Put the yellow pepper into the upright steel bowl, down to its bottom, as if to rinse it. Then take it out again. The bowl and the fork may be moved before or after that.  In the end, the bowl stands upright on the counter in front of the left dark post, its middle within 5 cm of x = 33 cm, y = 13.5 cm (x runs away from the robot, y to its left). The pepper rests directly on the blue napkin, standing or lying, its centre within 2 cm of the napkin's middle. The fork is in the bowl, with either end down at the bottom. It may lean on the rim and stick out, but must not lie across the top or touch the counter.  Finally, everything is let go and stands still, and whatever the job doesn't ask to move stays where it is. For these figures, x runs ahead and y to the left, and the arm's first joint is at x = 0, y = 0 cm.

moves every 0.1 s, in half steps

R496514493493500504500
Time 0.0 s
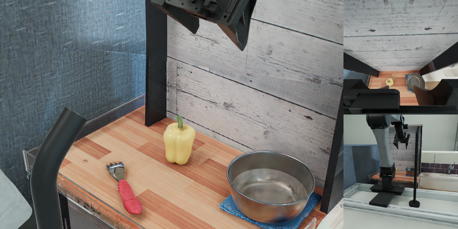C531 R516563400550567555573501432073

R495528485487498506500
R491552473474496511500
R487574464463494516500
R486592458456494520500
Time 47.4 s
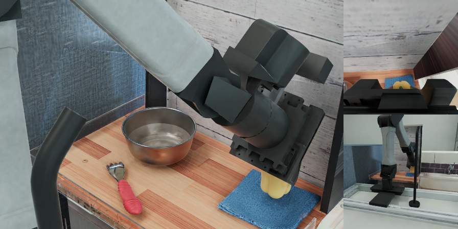C531 R538611391554566553571499430039

R484524490496498506500
R493512495497498504490
hold
hold
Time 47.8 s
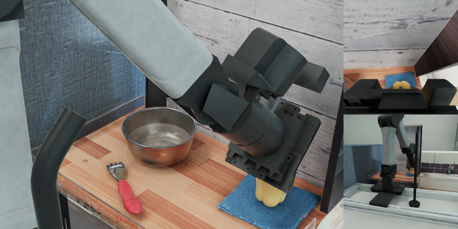C531 R537613390552567553572499431039

R497502499500500500504
R497502499500500500526
R497502499500500500525
R500500500500500500516
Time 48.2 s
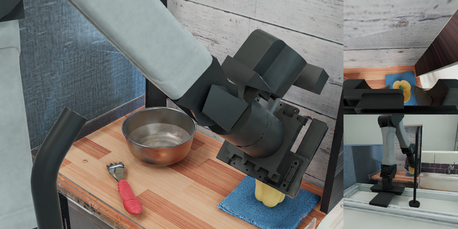C531 R537613390552567553572499431066

hold
hold
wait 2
R487480487
R473464473
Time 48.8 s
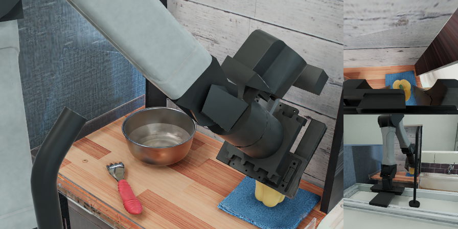C531 R535613389551569552572499431065

R448442459497490499506
R436424458496482497506
R435438477491468496500
R439460495488458495500
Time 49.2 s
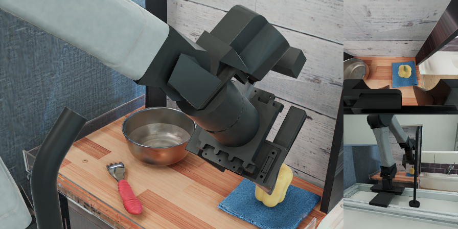C531 R524605381544573553578499437070

R440482505483450497500
R444480513483448497500
R450470521487444493500
R461460524490446489500
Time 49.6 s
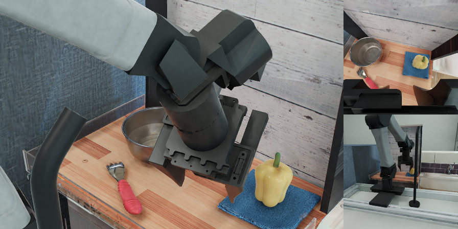C531 R511608380524582552591500459070

R463458525489446487500
R462460526489446487500
R460464522490446489500
R462464521490448489500
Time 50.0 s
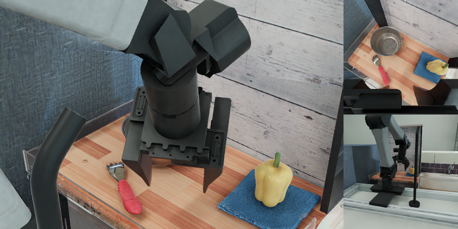C531 R501607380507588548599500486070

R462464521491448491500
R466466521491452491500
R481470521496464491500
R487474518496470491500
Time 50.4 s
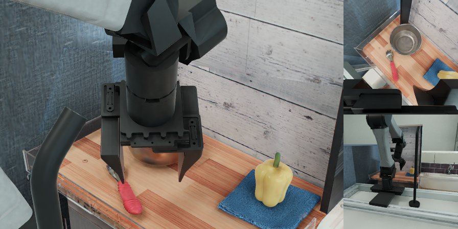C531 R493605381496590543600500509070

R487476513495474494500
R487480513495476494500
R493482513496480493500
R496482511496484493500
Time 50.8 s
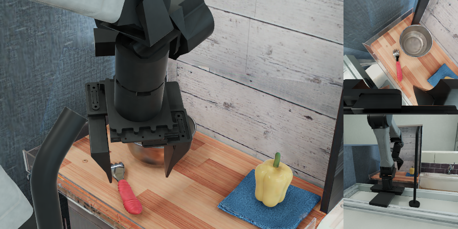C531 R489605382490592539598502520070

R496480511496484493500
R497480513496484493500
R496480513496484493500
R501482511496488493500
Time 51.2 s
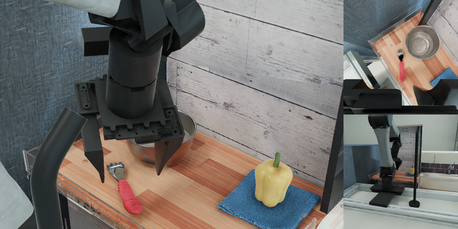C531 R486604382487593535596503528070

R505482511499494494500
R512482510501496493500
R512482510501498493500
R510482511501498493500
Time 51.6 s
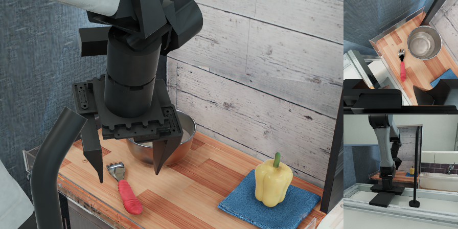C531 R486604382487593534596503529070

R510482511501498493500
R509486509502498495500
R505494502
hold
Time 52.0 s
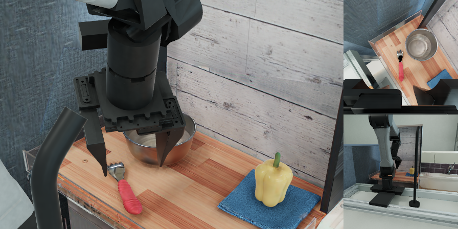C531 R487602383489593535595500530070

hold
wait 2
R494512519500498500490
R487524538500496500490
R483544551500496500481
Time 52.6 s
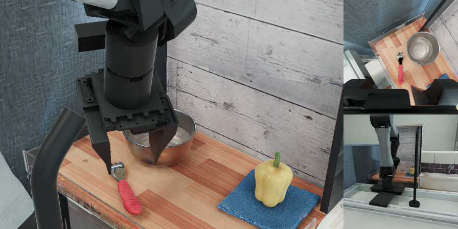C531 R486604387488593535594499535054

R480552546499502503484
R479554533497504504492
R479544508494506505507
R481548489492506506500
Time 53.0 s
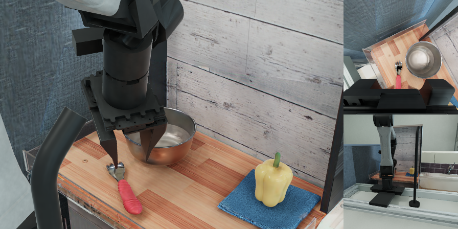C531 R485609395489592537593496537041

R486550485492508506500
R486554485492506506500
R485548483492506506500
R487542482492504506500
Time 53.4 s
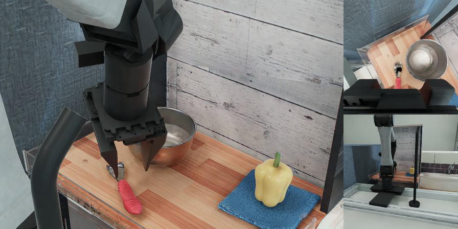C531 R485614396489592536593497536041

R487540482494504505500
R487540482494504505500
R485540479494504505500
R486540480494504505500
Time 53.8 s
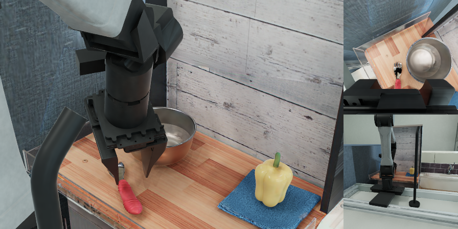C531 R485617396489592537593497536041

R486532480494504505500
R486526480494504505500
R487522482494504505500
R487522482494504505500
R487522482496504504500
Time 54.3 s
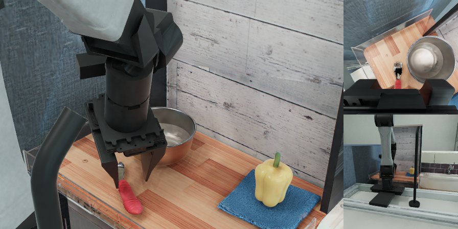C531 R485618396489593536593498535041

R487520482495504503500
R489516483495504503500
R494508492
R498504496
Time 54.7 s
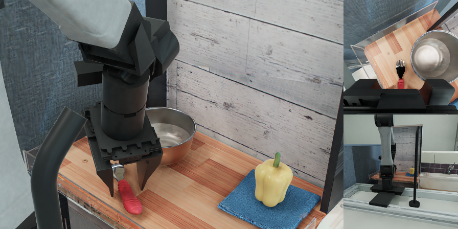C531 R483620394488593534594500534041

hold
hold
hold
hold
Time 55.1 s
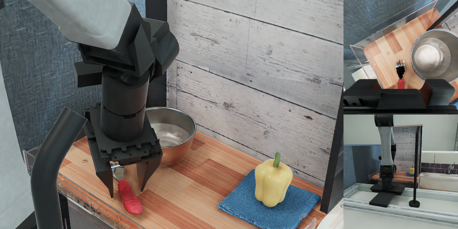C531 R483621393488593534594500533041

R501500502500498500467
R501500502500498500467
R501500502500500500481
R501500502500500500493
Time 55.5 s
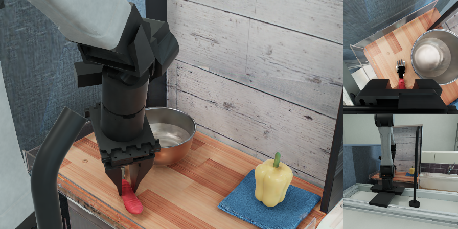C531 R483621393488593534594500534016

R501500502500500500493
R501500502500500500493
R500480500
R500462500
R502428504
R508396516507500496490
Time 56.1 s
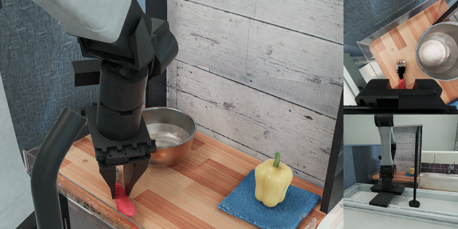C531 R481617390485595527594506533016

R516384532516500492490
R516392532518500491490
R511428521513500494490
R508456516509500496490
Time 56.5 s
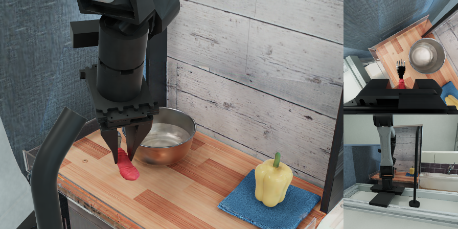C531 R483605392487594531594502533016

R506470513507500496490
R505474511507500496490
R506472513507500496490
R506472513507500496490
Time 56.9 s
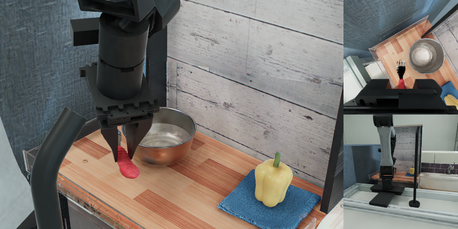C531 R483604393487594531594502533016

R505476511507500496490
R504484507505500497490
R501492502
hold
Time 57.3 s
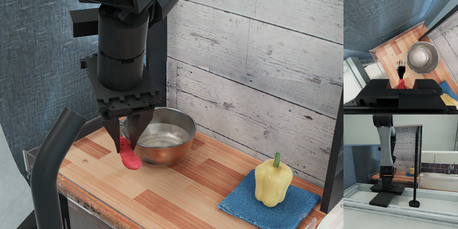C531 R483602394488593534594500534016

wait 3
R504498518509496504490
R509496536515494508490
R513492563527488513490
R521494581533484517490
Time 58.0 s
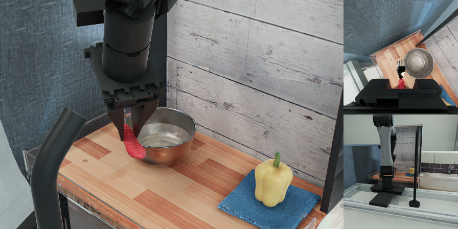C531 R485599400485590542593499536016

R513502563526486516490
R509504563528484520490
R510500573531482522490
R513500565527484518490
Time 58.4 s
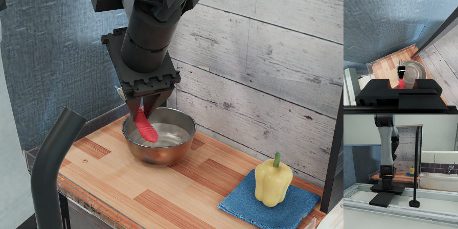C531 R488598411476581554591500541016

R510506569530482519490
R513514574535480521490
R511516557527484518490
R503538537517488516490
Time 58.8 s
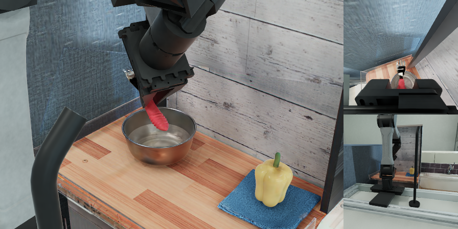C531 R491599421467570564588499547016

R498550528513490513490
R500554518508492512490
R494566496499496512490
R491568487497498508490
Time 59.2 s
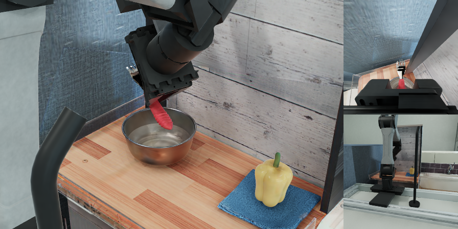C531 R492602426464564568587495550016

R488572481496498509490
R487568478492498511490
R489562479492498511490
R490556480493498508490
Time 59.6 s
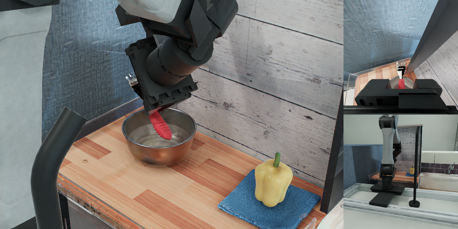C531 R492606426464564568587496550016

R492556479493500508490
R491560478493500508490
R489560479491500509490
R489558479491500509490
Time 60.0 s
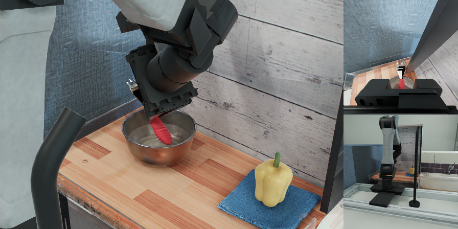C531 R492609426464564568586496550016

R489550479493500508490
R488546477493500508490
R488542477491500509490
R491540478491500509490
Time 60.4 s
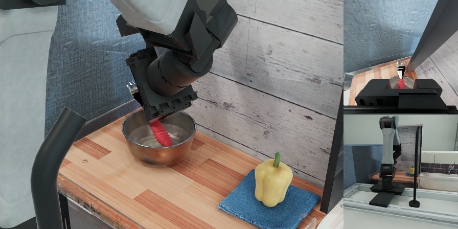C531 R492610426464564568586496550016

R491540478493500508490
R492540479493500508490
R491534482495500507490
R495518489
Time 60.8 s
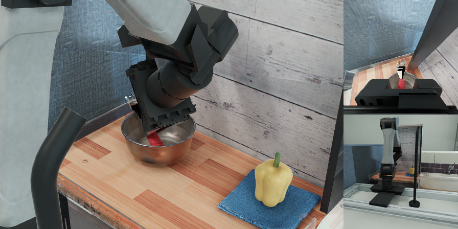C531 R491614424462565566587500550016

R498504496
R499504498
R499504498
R499504498
R499504498
R499504498
R499504498
R499504498
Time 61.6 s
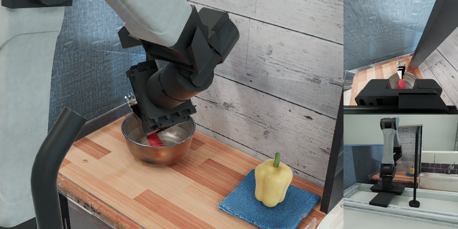C531 R491614424461564567587500550016

hold
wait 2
R499504498497500499521
R499504498497500499521
R501502497497500499517
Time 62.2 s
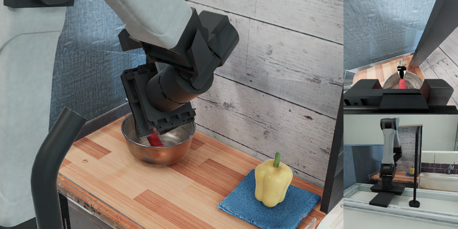C531 R491616423461565566587501550037

R504494503
R504490504
R502490504
R503490505
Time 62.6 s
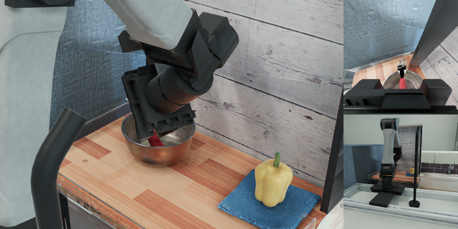C531 R491616423461565565587502550036

R504490504
R505468502
R507446501
R515404504507500496500
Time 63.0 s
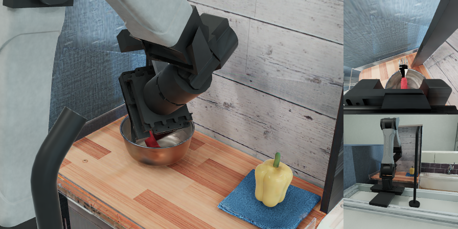C531 R489615420458567561586508550036

R525366510513500491500
R538354499517500489516
R545358487519500488516
R540402482516498492529
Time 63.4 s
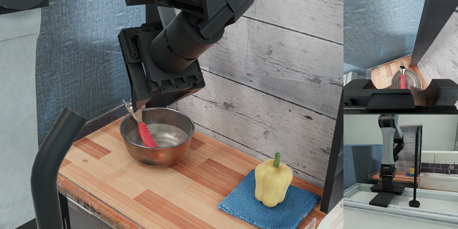C531 R493596416460567562587507548058

R531440491516496492521
R520466495514494493511
R513472496511496495500
R514470497511498495500
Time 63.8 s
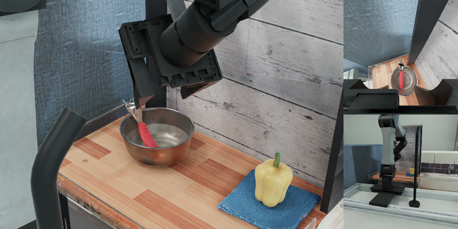C531 R496594413460567563587505550075

R514468497512498496500
R514466497512498496500
R514466502513498496500
R513468507513498494500
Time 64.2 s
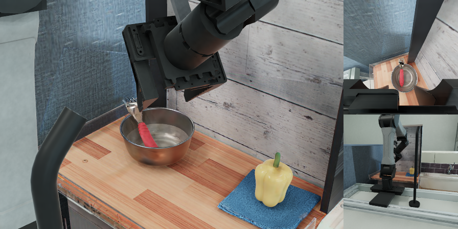C531 R497593411460567563587505550075

R507468510513498494500
R505468511511498495500
R505468511511500495500
R505470511512500496500
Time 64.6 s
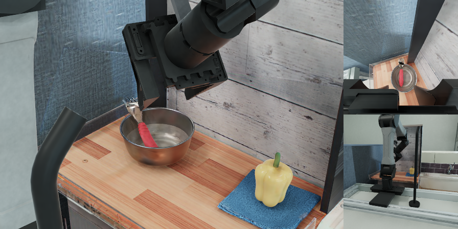C531 R497592411460566564586504550075

R504474509510500497500
R505484506506500499500
R504494504
hold
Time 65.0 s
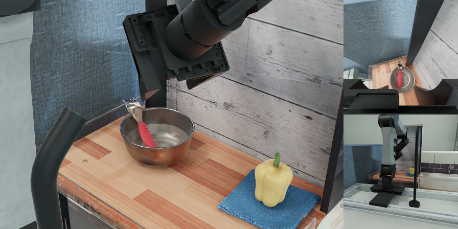C531 R498589412461564566586501550075

hold
hold
hold
hold
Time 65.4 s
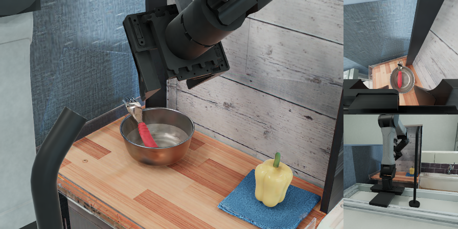C531 R498589412461564566586501551075

hold
hold
hold
hold
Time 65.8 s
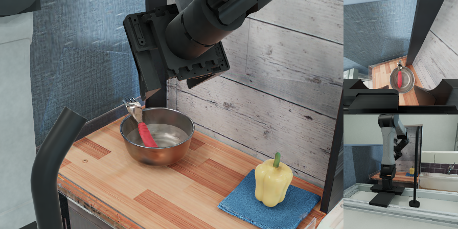C531 R498589412461564566586501551075

hold
hold
hold
hold
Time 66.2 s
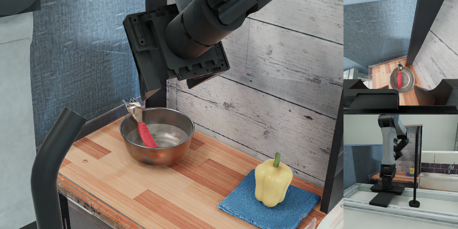C531 R498589412461564566586501551075

done
